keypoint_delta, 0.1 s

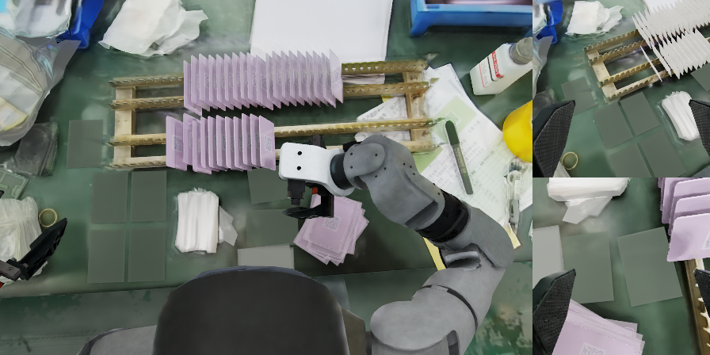R 36 603 107, -63 78 -2, 7 8 99, 82. L -275 448 50, 33 57 75, 92 -2 -38, 82. Camera 696, 0 98 19, 100 0 0

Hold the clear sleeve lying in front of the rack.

R484506500541523490521517491 L500500500
